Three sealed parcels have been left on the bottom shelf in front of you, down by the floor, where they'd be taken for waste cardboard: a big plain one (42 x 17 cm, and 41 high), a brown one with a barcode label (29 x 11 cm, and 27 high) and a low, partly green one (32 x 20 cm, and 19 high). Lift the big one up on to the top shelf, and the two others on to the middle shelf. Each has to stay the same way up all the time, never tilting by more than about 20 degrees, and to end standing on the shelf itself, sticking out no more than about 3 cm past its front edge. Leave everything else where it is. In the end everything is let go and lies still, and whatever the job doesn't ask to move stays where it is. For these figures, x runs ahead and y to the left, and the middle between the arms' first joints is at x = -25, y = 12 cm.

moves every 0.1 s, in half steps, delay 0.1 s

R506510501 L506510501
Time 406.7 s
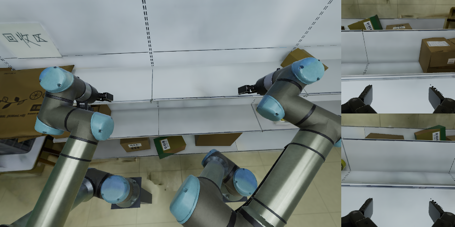C558 R592645372496588548400499494088 L412649364495590544400496497087

R510518502500498500500 L512520502500502500500
R513526504 L517528505
R513524504502496498500 L517528505500504502500
R515526505 L517528505
R516526503502496498500 L518528503500504502500
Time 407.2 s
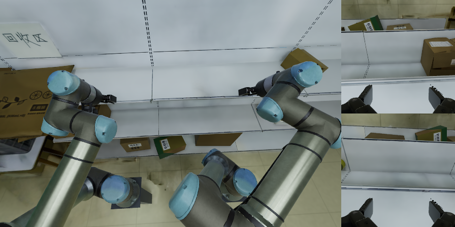C558 R594650373496587549400499492088 L415655365495590544400495499087

R514526502 L518526503
R514526502500496500500 L518526503498504500500
R513526504 L516526503
R515526505502496500500 L517528505500504502500
R515526505 L517530505
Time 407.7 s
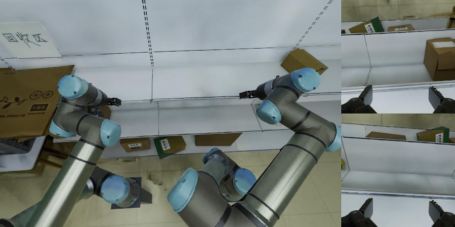C558 R598656373494587549401499490088 L419661366496590543400495501087

R516526503502496498500 L517528505500504502500
R514526502 L518528503
R514526502500496498500 L520528503500504502500
R513526504 L520528503
R515526505502496500500 L517526505500504502500
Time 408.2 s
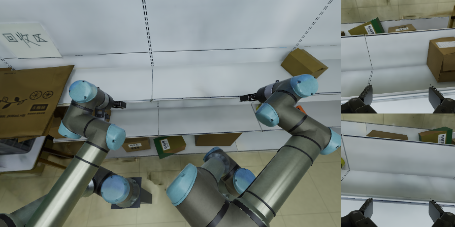C558 R600661374494587550401501487088 L423667367495590543400493503087

R515526505 L517526505
R516526503502496500500 L517528505
R514526502 L518528503500504502500
R516526503500496498500 L518528503
R513526504502496498500 L518528503
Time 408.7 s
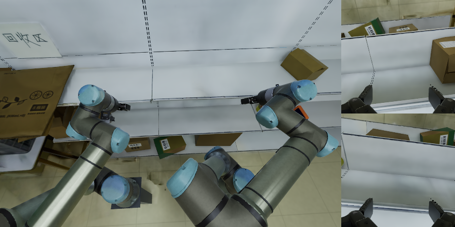C558 R604667375493586550401501485088 L426673367496590543400492506087

R515526505 L517528505500502502500
R514528502502496500500 L517528505
R516526503 L519528505500504502500
R514526502500496500500 L520528503
R516526503502496500500 L520528503500504502500
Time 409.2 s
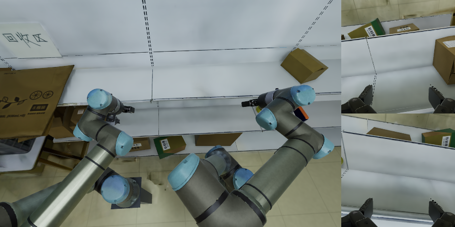C558 R607674375492586551402501482088 L431680368496590543401491508087

R514526502 L518528503
R516528503502496500500 L517528505500504502500
R514526502 L517528505
R516528503500496498500 L520528503500504502500
R514526502502496498500 L520528503
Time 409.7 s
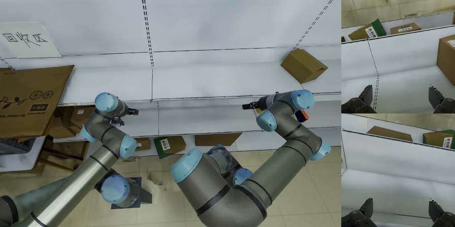C558 R610680376491585552402502479088 L435686369496590543401490510087

R514526502 L518528503500504502500
R514526502502496500500 L517528505500504502500
R516526503 L518528503
R516528503502496500500 L520528503499504504500
R514526500 L518528503
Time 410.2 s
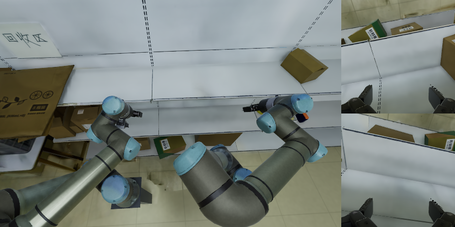C558 R613685376489585552403502477088 L439692370495590543401489513087

R514526500502496500500 L520528503
R514526502 L518528503500502502500
R516528503502496498500 L520528503
R514528502 L518528503500504502500
R514526500502496498500 L520528503
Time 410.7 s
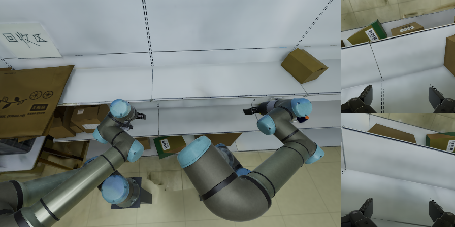C558 R616691377489584553403503474088 L443698370495590543402487515087

R514526502502496500500 L518528503500504502500
R516526501 L518528503
R514526502502496500500 L518528503499504504500
R514526500 L520528503
R514526502502494500500 L520528503502504502500
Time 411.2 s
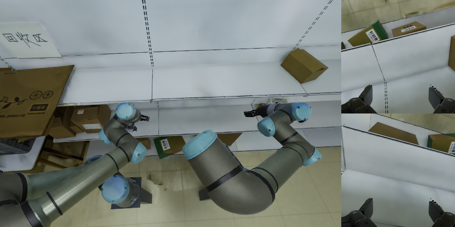C558 R620697377487583554404504471088 L447705371494590543403485517087

R516528501 L518528501502504502500
R514526500 L518528501
R514528500502498498500 L518528501
R514526500502496498500 L520528503500502502500
R514528500 L520528503
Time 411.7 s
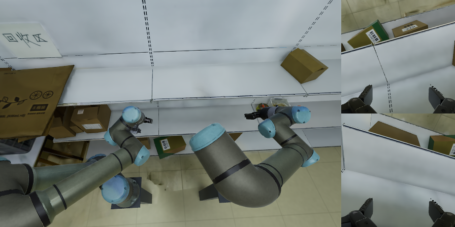C558 R623703377486582555405505469088 L451710371494590544403484519087

R514526500502496500500 L520528503499504504500
R512526502 L518528501
R514526500502496500500 L518528501500504502500
R514526500502496500500 L518528501502504502500
R514528500 L518528501
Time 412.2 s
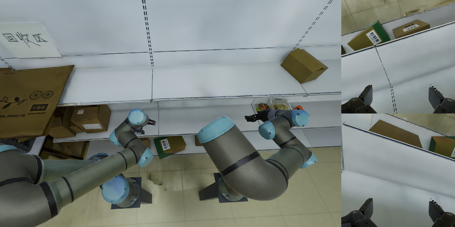C558 R626709377484582555406505466088 L455717372493590544404482522087

R512526500502496498500 L518528501502504502500
R512528500 L518528501
R514526500502496498500 L518528501500504502500
R514528500502496500500 L518528501
R514526500 L518528501499504504500
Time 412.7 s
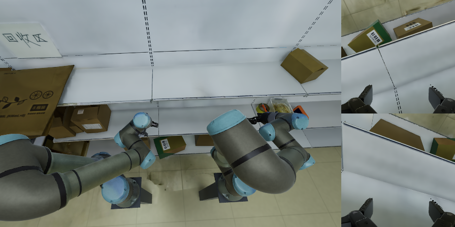C558 R629714377483581556407506463088 L459723372493589544405481524087

R514528498502496500500 L518528501
R514526500 L520528501501504504500
R512526498502496498500 L518528501
R512526500502496498500 L518528499502504502500
R512528498 L518528499
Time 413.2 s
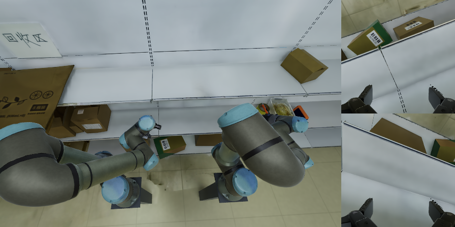C558 R632720377482580557408507461088 L463729372492589545406479526087

R514528500502496500500 L518528499502504502500
R512528500 L518528501
R512526500502496500500 L518528499502504502500
R514526498502496498500 L518528499500504502500
R514526498 L518528499
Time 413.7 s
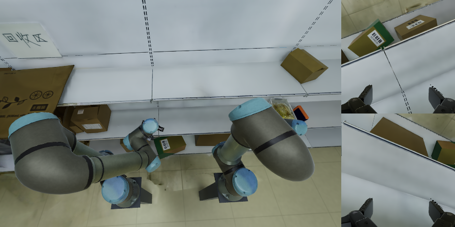C558 R635726377480580557409508458088 L467735372492588546407477528087

R512528498502496498500 L518528501500504502500
R512528498 L518528499502504502500
R512528498504496501500 L518528499
R512526498504496501500 L518528499502504502500
R512526498 L518528499
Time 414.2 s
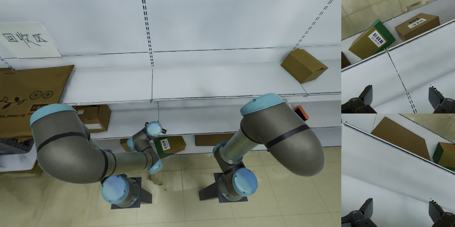C558 R637733377479578558411509456088 L471741372492588547408476531087

R512526498502496498500 L518528499502504502500
R512528498 L517528497501504504500
R512528498502496498500 L517530497
R512528498 L517528497
R512526498502496498500 L518528499500502502500
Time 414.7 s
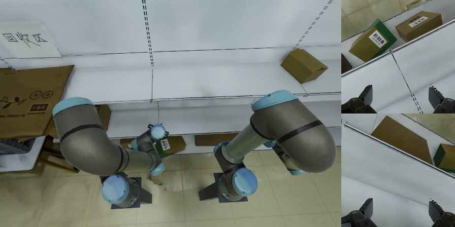C558 R640739376478578559412510453088 L475748372491588548409473533087

R512526498 L518528499502504502500
R512526498504496499500 L520528499
R514526498 L519528497502504502500
R514526498504496499500 L519528497
R514528498 L518528499502504502500
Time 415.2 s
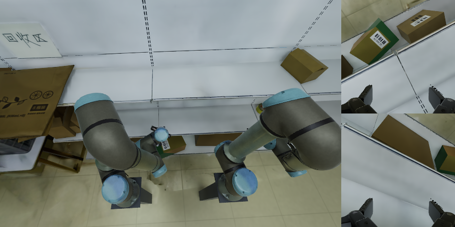C558 R643745376477577560413512451088 L479755371491587548411471535087

R514528498502496498500 L518528499
R514526498502496498500 L519528497502504502500
R512526498 L519528497502504502500
R512526498502496498500 L519528497
R512528498 L518528499502504500500
